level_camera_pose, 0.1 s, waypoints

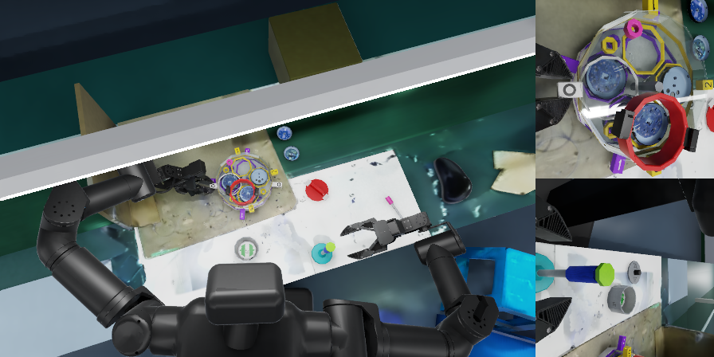R 261 1164 168, -84 48 -24, -28 0 96, 65. L -208 1254 392, 54 84 11, 20 -1 -98, 23. Camera 1329, 0 95 32, 100 -1 0
R565791292416548476472500596065 L448814348554584511520499402023

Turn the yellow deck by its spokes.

R565791292416548476472501596065 L447813358555584497494500400022
